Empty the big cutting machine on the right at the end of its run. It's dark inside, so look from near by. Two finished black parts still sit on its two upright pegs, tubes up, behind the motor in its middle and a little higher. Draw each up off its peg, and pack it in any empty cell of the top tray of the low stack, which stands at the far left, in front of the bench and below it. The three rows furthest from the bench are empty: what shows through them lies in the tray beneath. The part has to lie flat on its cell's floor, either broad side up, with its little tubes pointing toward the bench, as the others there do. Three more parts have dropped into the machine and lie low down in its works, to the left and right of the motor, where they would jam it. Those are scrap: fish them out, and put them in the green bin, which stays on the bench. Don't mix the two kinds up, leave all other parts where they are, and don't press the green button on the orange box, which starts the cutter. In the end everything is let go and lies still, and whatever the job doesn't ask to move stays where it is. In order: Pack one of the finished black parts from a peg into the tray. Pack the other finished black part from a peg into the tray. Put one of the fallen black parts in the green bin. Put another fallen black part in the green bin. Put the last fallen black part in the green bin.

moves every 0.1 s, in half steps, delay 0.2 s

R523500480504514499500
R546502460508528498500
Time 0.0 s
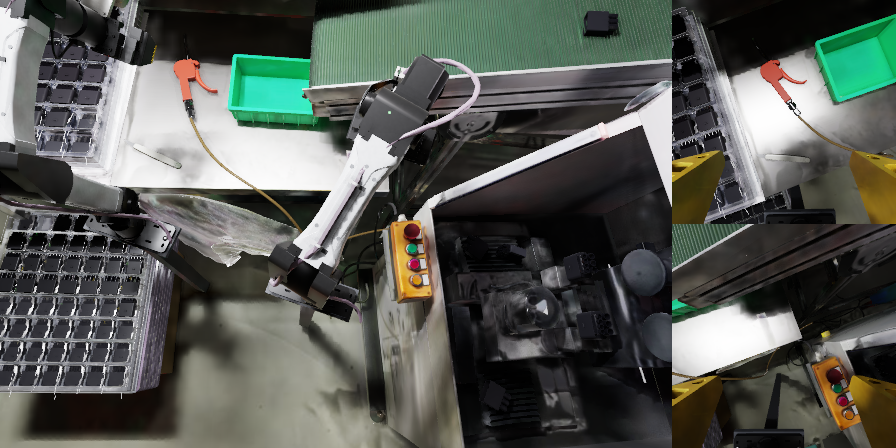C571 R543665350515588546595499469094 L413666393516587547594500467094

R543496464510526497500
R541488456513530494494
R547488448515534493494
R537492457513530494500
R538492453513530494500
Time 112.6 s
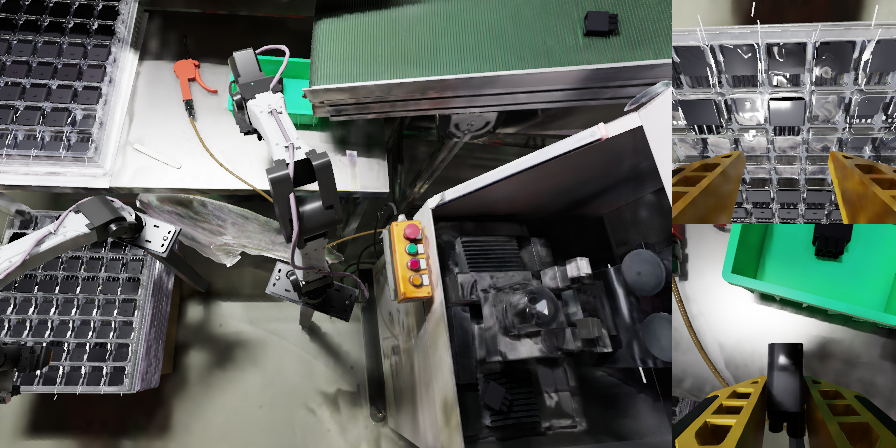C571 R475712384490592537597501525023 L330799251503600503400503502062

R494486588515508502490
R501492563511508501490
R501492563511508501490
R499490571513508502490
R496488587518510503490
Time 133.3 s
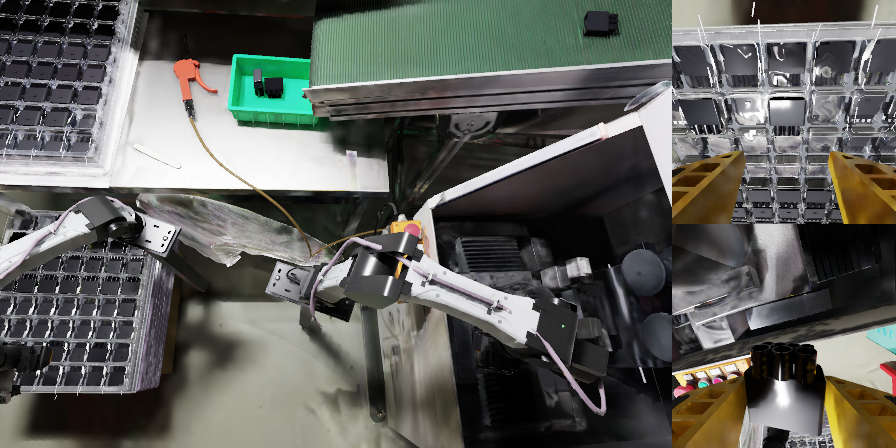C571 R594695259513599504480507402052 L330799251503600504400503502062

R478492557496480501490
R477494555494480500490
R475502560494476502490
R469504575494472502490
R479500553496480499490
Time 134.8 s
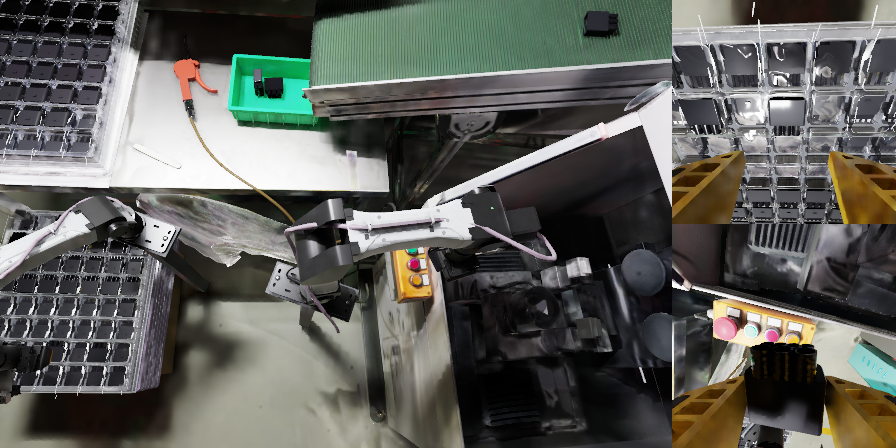C571 R576696301512599504532500405052 L330799251503600504400503502062

R467518569499472503490
R461518571498470501490
R459518569500470500490
R458518566499472503490
R455518562499472503490
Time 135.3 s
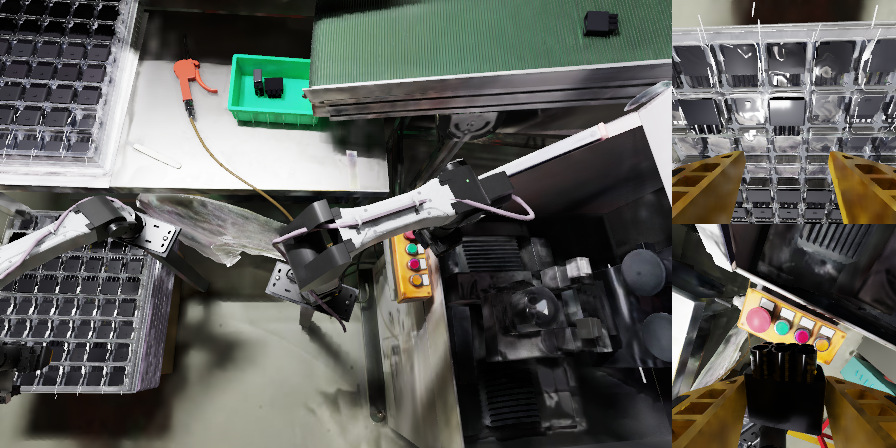C571 R569699314511599506551500414052 L330799251503600504400503502062

R450518562499472503490
R447518558498472501490
R444516555500472500490
R440518550500470500490
R443518545499472503490
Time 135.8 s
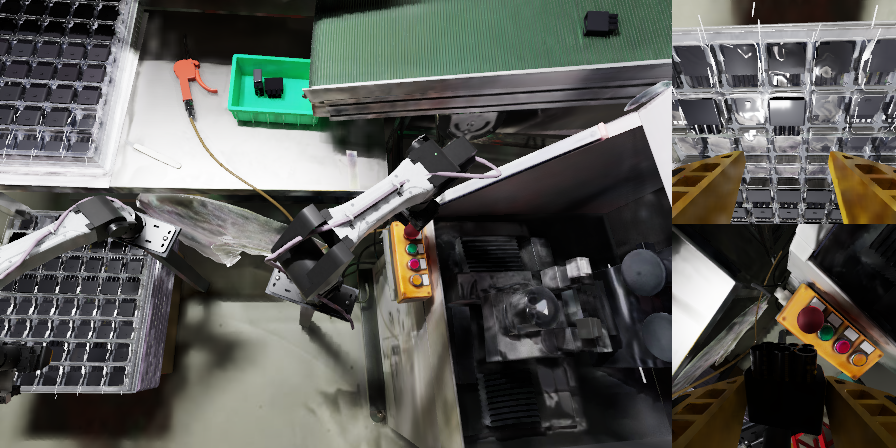C571 R558703328509599509570500428052 L330799251503600504400503502062

R438518544499472503490
R436518543498470501490
R437516539498472501490
R434514537500472500490
R432514538500472500490
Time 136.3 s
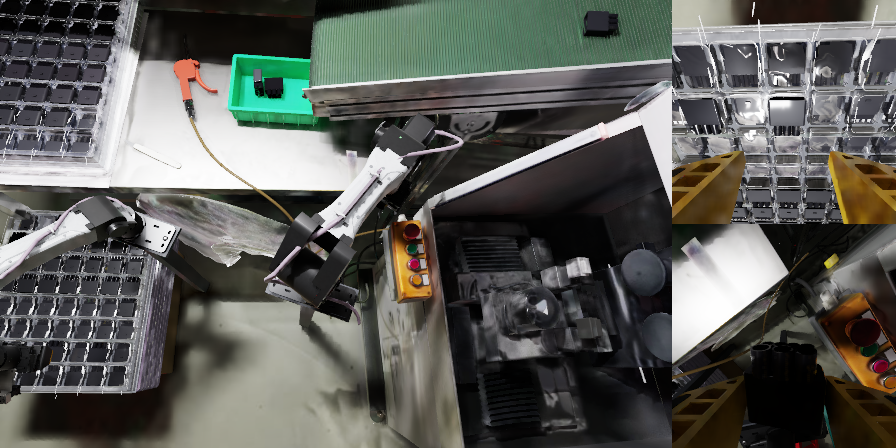C571 R545706338506599511585501447052 L330799251503600504400503502062

R435514533500472500490
R432512532500472500490
R430512530500472500490
R429512528499472498490
R428510525499472498490
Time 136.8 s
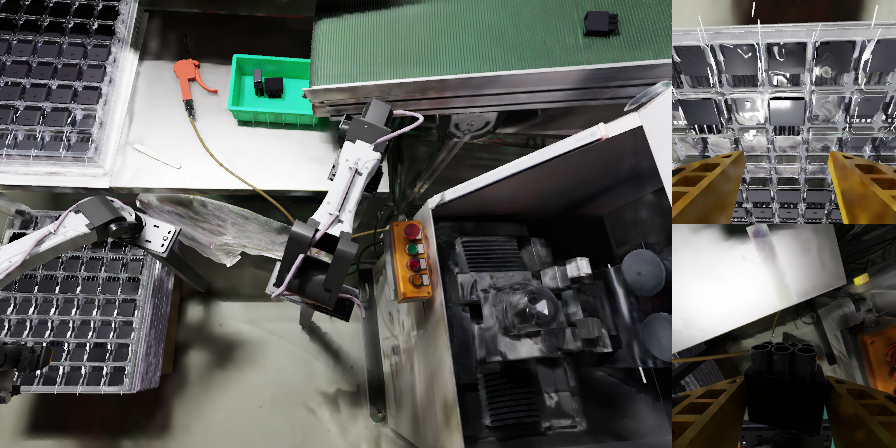C571 R530709346504599514595501469052 L330799251503600504400503502062

R426510523499472498490
R427510523499474498490
R427512521499474498490
R424514519499474498490
R422516518497474499490
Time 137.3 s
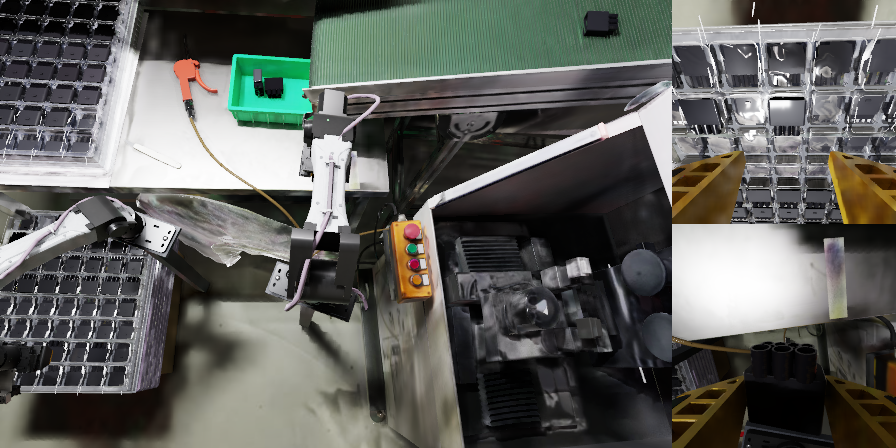C571 R511709352500598519600501494052 L330799251503600504400503502062

R449516512495484497490
R449512518495484497490
R440508529499482498490
R422504539500478500490
R442494537502486499490
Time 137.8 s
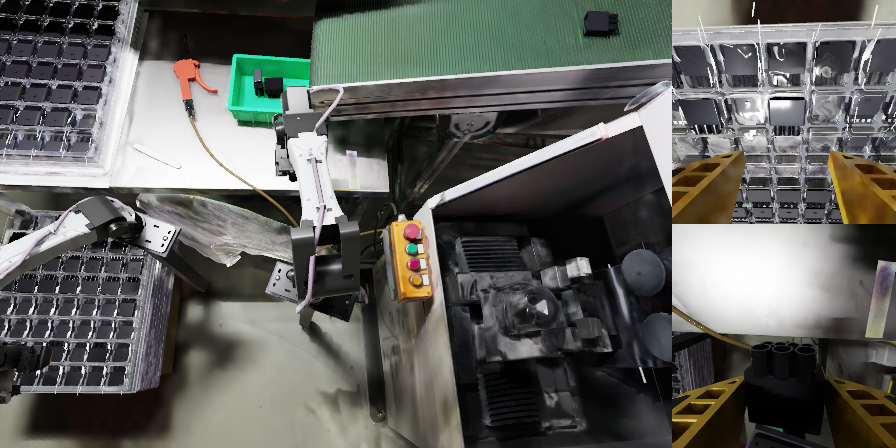C571 R499711353497598519599501510052 L330799251503600504400503502062

R448490550504490499490
R446490563504490501490
R437490574504488501490
R447496584502492499490
R460500592
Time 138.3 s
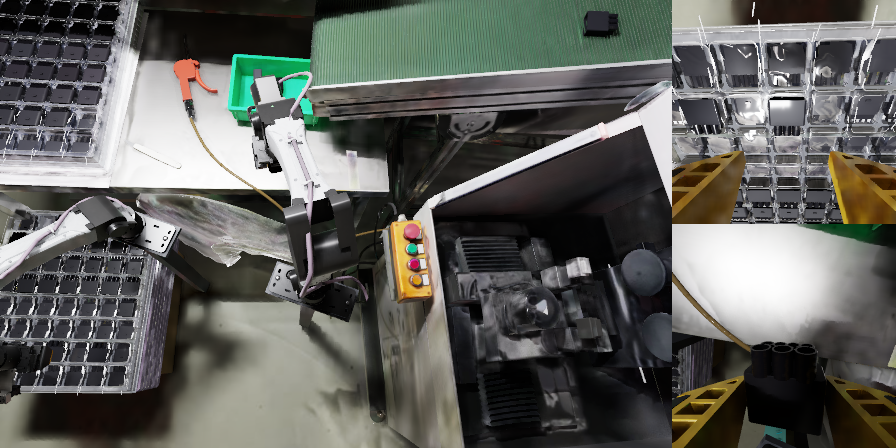C571 R487711360494598520598501522052 L330799251503600504400503502062

R468504598
R479504574
R488504575502502499490
R495502585500504500490
R497506599499506498490
